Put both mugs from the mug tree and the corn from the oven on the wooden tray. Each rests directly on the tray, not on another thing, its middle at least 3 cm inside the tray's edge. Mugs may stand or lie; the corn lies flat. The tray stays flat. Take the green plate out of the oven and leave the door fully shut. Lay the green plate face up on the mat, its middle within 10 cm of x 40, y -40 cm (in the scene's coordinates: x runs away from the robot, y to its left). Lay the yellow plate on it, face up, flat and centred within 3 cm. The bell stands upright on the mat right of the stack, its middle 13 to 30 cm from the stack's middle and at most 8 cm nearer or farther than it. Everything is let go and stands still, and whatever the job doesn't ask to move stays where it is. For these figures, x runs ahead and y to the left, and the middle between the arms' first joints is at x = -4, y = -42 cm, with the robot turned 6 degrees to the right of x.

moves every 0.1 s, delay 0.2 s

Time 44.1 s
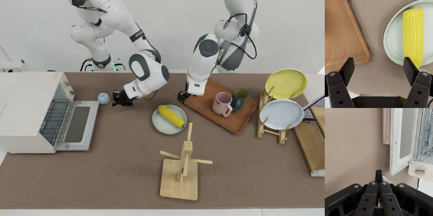C554 R436703403425567500433425502000e424592478 L532691401494599513421503439078e599588488

R461522509 L458503478491488495500
R468519509 L464503480492490496500
R478512509 L474500482494492497500
R481510509 L481501484495494498500
R483508508 L487502486495495498500
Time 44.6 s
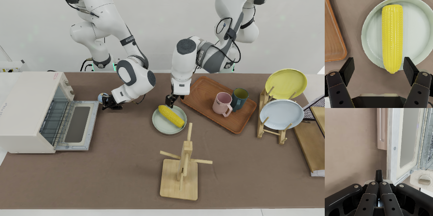C554 R424711404425567500433425501000e421591479 L520695397498600505429502430078e595591483

R483508508 L489503487495496499500
R484508507 L489503488495497499500
R485507507 L490502490496497499500
R485507507 L490502491496497498500
R486507507 L491502491496497498500
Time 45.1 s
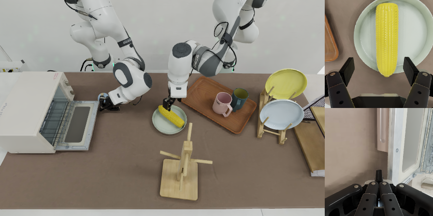C554 R420715404426567500433426500000e420591478 L518699396498600504430502428078e593593480

R486508507 L490502490495497499500
R488506507 L491499490495497499500
R490504507 L492497491495497499500
R491503507 L493495492496497498500
R491502507 L493494492496498498500
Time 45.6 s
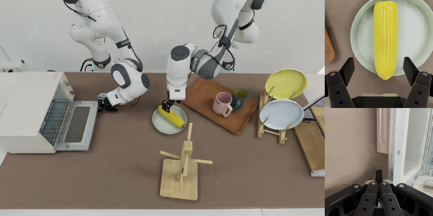C554 R418716404426567499433426500000e420591478 L517701396498600504431501428078e592593479

R493501506 L494494492496498499500
R495499504 L494494492496498499500
R498497503 L494494492496498499500
R500496502 L496495494497498499500
R500497501 L497497495
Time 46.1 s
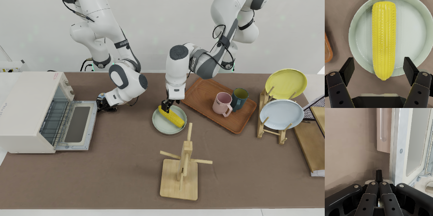C554 R416718405426568500432426500000e419590478 L516700395499600501431500427078e592594479

R500498501 L499499497
L501501498
L501502499
hold
hold
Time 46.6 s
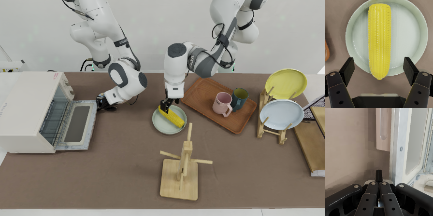C554 R416717406426568500432426500000e418590479 L515699394500600499432499426078e591594479

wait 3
L500514501
L499528500
L498542500
L498551501
L500544502
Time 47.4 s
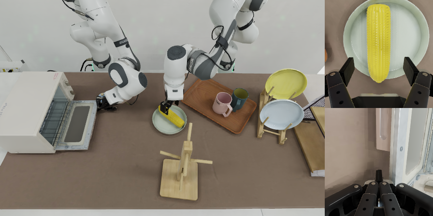C554 R416717406426568500432426500000e418590479 L515704393500600499432499427078e590595476

L501534503
R498488499 L503518503
R495475499 L503506503
R492463498 L504499503
R490454498 L504497503
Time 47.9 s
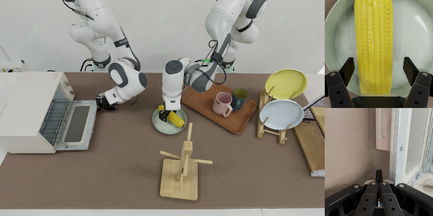C554 R416716406426567500433426500000e418589481 L514717393499600501432500427078e588599471

R488450500 L504497503
R486451502 L504497503
R484455504 L505498503500500500460
R481459505501500497500 L505498504500500500460
R478464507501500497500 L504498504500500500460
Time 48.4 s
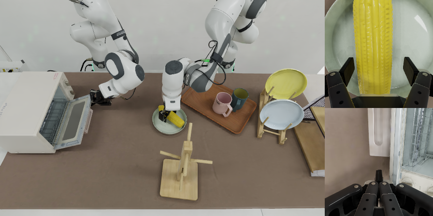C554 R411699404424565499435424500000e414586489 L514717392499600500432500427077e588599471

R475467508502500497500 L503498503500500500460
R471470507502500497500 L502498503500500500460
R468472507501500497500 L501499501500500500460
R467477506501499497500 L499488500500500500460
R469481505 L499480500500500501460
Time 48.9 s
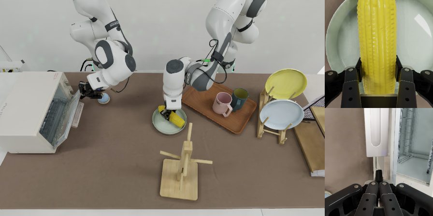C554 R400685404425566500434425501000e409583499 L515717393500600500432500427047e588598473

R473486504 L499474500
R483492503 L499479502
R487495502500498498500 L500481504
R489497501500497497500 L500485505503500499490
R489498500500497497500 L499487505504500500490
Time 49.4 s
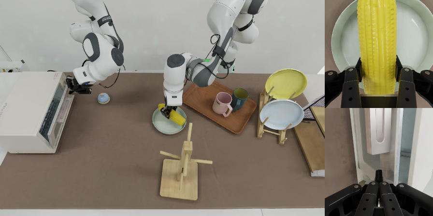C554 R391680406424565502435424501000e406582504 L515710392499600497432497427047e589596475

R490498499500497497500 L498488504504500500490
R491499499499497497500 L497488504504500500490
R492499499499497497500 L496488503504500500490
R492499499499497497500 L496487503504500501490
R493499499499497496500 L495488503504500501490
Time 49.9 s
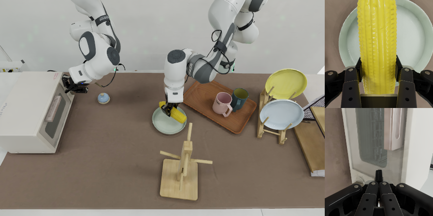C554 R387679406424565502435424501000e405582505 L516706393500600496432498426047e590595477

R495500498499497496500 L495490503504500501490
R498501498499497496500 L495493503504500501490
R500501499499497497500 L495496503504500501490
R501502499500496497500 L495497503504501501490
R501502499500496497500 L495498503505501501490
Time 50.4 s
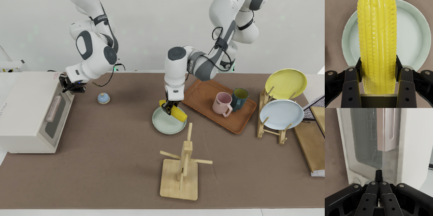C554 R385678406424565502435424501000e404582507 L516704393500600496433497426047e591594478

R501502498499497497500 L495498503505501501490
R500500499499498497500 L495498501504501500490
L495499499
L495501498
L495504498
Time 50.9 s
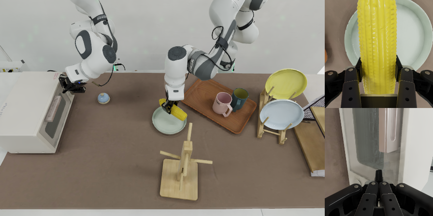C554 R385679405426567500433426500000e404582508 L516702394500600499433499426047e591594478

R502501500 L497505498
R502502500 L498505498
R502502500 L499503498
R502501500
R502501499 L501498499
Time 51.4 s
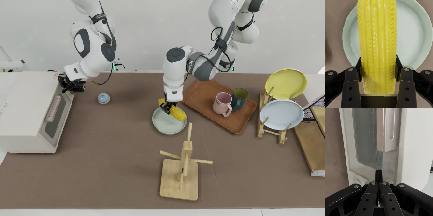C554 R385679406426567499433426500000e403582509 L515704393500600501432500426047e590595477

L501497500
L502498501
L502499501
L502499501
L503499501
L502499501
L502499501
L511499509499508500490
L519499517499516500490
L528499525499522500490
